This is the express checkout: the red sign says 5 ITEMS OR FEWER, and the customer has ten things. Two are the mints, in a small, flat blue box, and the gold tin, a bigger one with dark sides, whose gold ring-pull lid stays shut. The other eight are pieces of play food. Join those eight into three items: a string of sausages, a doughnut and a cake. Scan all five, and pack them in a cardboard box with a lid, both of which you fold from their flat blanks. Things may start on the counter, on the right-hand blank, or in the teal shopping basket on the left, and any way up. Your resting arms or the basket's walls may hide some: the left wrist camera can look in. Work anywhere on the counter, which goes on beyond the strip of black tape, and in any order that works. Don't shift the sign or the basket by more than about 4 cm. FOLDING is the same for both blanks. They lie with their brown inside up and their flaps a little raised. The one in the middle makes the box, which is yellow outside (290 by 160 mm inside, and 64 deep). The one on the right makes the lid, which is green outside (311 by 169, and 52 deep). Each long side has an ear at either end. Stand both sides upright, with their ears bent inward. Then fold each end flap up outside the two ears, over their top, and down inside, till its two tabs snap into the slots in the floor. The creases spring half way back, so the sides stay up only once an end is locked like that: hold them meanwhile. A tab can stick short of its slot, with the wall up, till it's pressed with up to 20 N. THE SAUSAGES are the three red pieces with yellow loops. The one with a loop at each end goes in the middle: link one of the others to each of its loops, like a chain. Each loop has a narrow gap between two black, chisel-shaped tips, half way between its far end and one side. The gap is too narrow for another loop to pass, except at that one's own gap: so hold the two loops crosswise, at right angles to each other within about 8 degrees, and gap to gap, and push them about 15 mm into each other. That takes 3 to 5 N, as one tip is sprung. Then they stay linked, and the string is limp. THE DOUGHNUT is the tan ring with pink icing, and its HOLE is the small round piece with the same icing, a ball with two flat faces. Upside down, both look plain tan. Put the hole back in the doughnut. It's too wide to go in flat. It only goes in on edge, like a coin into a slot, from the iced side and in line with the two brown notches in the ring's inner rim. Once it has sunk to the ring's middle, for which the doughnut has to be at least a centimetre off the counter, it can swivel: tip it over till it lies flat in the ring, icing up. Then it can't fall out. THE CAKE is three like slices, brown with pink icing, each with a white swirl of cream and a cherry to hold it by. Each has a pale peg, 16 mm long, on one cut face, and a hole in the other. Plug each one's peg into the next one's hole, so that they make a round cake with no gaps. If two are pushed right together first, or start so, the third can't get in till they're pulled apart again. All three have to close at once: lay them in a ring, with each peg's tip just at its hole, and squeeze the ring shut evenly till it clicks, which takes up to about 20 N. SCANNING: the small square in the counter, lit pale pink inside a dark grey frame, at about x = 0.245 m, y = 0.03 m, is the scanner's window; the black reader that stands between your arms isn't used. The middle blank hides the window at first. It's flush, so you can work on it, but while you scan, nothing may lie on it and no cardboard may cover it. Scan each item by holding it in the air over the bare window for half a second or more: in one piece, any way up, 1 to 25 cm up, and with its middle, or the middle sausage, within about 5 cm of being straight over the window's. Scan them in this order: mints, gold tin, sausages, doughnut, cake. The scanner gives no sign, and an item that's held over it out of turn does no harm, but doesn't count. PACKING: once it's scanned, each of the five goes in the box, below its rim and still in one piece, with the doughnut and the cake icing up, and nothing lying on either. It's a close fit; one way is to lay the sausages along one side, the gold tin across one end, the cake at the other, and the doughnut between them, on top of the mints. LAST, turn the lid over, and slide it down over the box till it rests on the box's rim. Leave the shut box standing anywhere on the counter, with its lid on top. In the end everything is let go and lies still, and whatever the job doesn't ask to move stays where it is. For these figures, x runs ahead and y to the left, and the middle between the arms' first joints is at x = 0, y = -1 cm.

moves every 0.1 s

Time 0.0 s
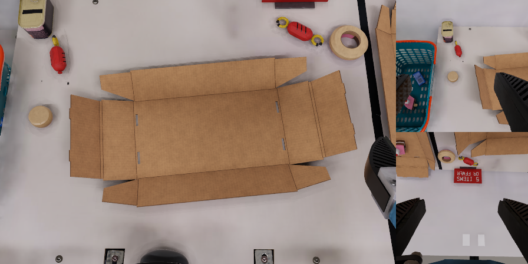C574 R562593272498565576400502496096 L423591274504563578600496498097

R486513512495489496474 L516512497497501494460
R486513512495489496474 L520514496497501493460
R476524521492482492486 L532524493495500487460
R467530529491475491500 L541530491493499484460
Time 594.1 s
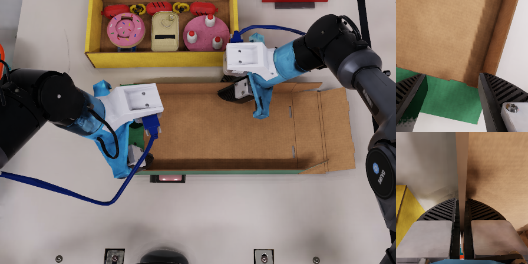C574 R511668319439579498502499400002 L473652287535594499526490404059

R503500501 L493509488497510503476
R502500501 L494510490502503504476
R503500501 L495510489501501503486
R503500502 L495510488503500504500
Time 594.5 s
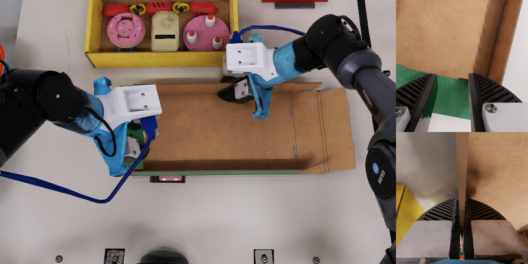C574 R511668319439579498503499400002 L472653289534594504523495403035

R503500502 L494510491506500505500
R503500502 L495510490504500505500
R503500502 L495509489500501504500
R503500502 L494507488498501503500
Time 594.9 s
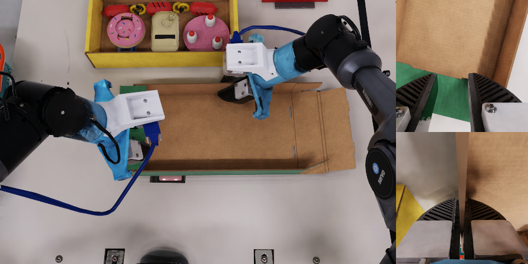C574 R511668319439579498503499400002 L472654290532594511525502403034

R503500502 L494507487497502503500
R503500502 L494507487497502503500
R502500502 L495507487496502503500
R502500501 L495507486496502503500
R502500501 L495507486496502503500
R502500501 L494507486496502503500
R502500501 L495507486496502503500
R502500501 L495507486496502503500
L495507486496502503500
L495507486496502503500
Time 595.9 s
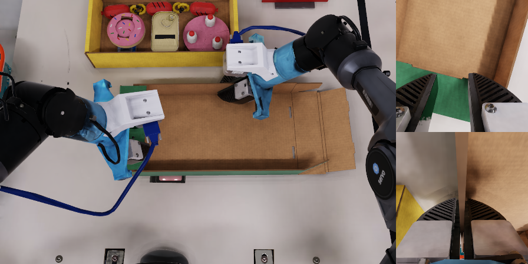C574 R511668319439579498502499400002 L472654290532594511525503403034

L495507486496502503500
L495506487496502502500
L495506487496502502500
L495506487496502502500
L494506486499496503500
L492506486502489505500
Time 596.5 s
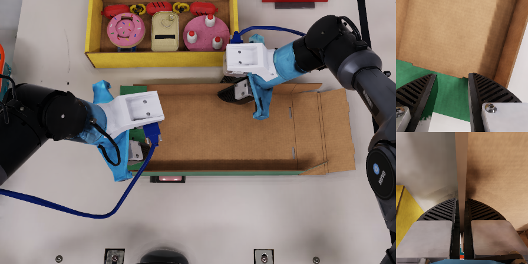C574 R511668319439579498502498400002 L472654289531594514528505404034

L492506485503484505500
L491505486504482506500
L491506486504482506500
L490506487504481506500
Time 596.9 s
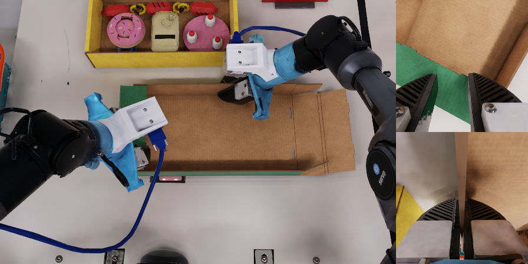C574 R511668319439579498502498400002 L471654288523594527546514412034

L490506488504481505500
L489505488505480506500
L487506489501479503533
L485506490496477501533
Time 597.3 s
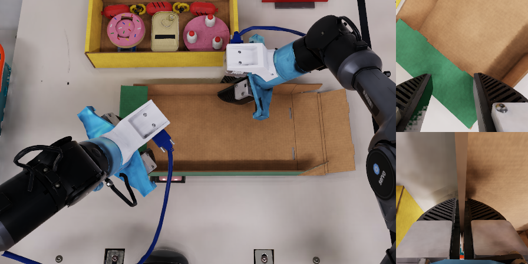C574 R511668319439579497502498400002 L470653288514592538564521426055

L483508490493476499520
L483509488491476499500
L483508489490476499500
L482508490490476500500
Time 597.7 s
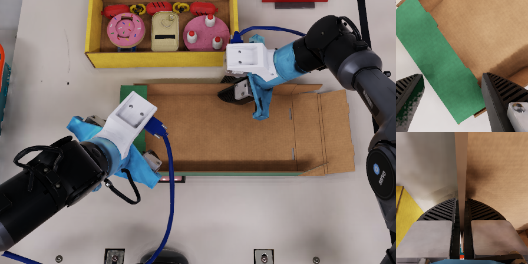C574 R511668319439579497501498400002 L469653287510593536582513444066

L483508490490475499500
L482508491490474499500
L484509491488480494500
L490509492488486488500
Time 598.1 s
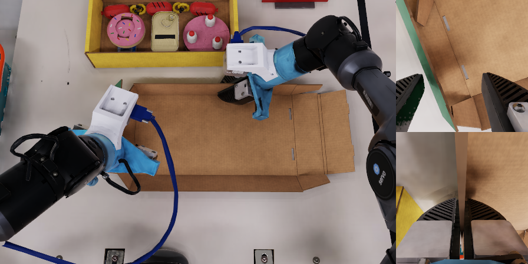C574 R511668319439579497501497400002 L465655287507595529594503466066

L495509491487491484500
L498509491488493481500
L499508491489494480500
L500507491490494480500
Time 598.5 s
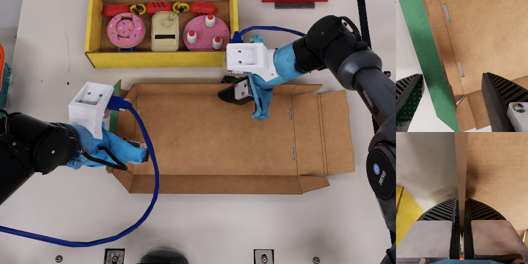C574 R511668319439579497501497400002 L464657286525595519595480478067

L509504491490496481468
L517502490490497483468
L520501488492500487480
R495500500 L525503485491500488495
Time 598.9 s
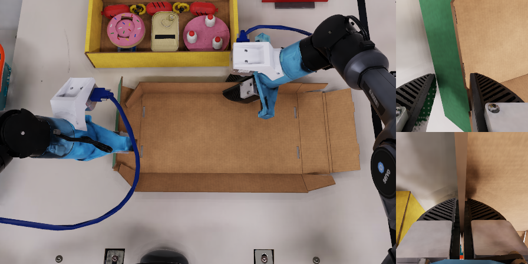C574 R514668320439579498501499400003 L464656288538591518592465484038

R492500499 L526505483490501488500
R491500498 L526507482489501488500
R490500498 L525509481489502490500
R489500498 L521511481489502493500
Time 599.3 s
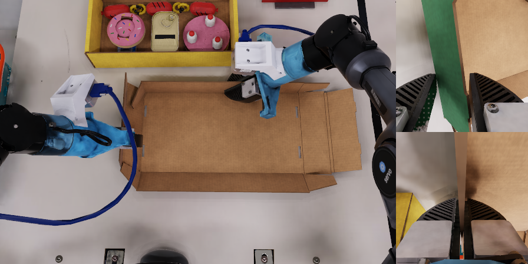C574 R514668320439579499500499400002 L468654289546587517588455487037

R489500498 L516513480490503496500
R489500497 L511513482491501505490
R489500498 L508509485493499513490
R489500498 L506509488494496519494
